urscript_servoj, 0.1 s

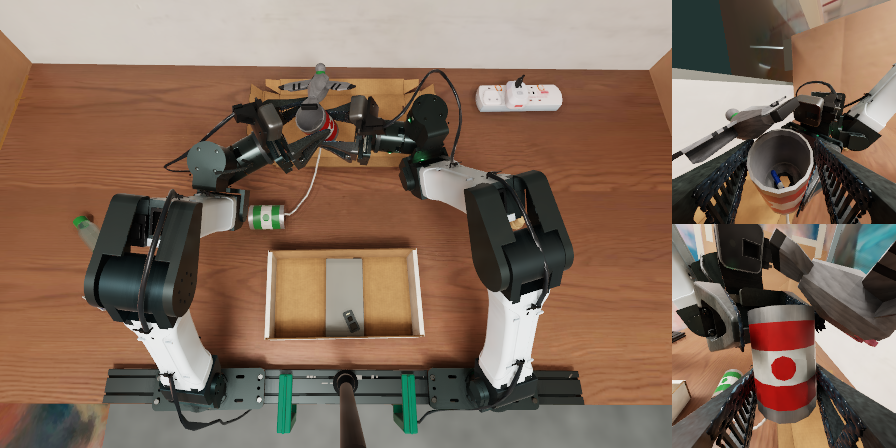R joints 17 128 74 59 -68 -8, 447 48 207, 9 100 3, 97 -9 23, 52. L joints -8 116 52 87 55 -16, 437 59 253, 43 -88 21, -89 -45 -7, 66. Camera 65 30 790, 32 -1 -95, 0 -100 1
servoj([0.2980, 2.2292, 1.2952, 1.0267, -1.1902, -0.1462]) # right
rq_move(115) # right
servoj([-0.1330, 2.0171, 0.9059, 1.5245, 0.9541, -0.2802]) # left
rq_move(79) # left

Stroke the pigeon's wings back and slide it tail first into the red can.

servoj([0.2999, 2.2251, 1.2784, 1.0212, -1.1784, -0.1571]) # right
rq_move(147) # right
servoj([-0.1285, 2.0204, 0.9027, 1.5227, 0.9539, -0.2832]) # left
rq_move(78) # left
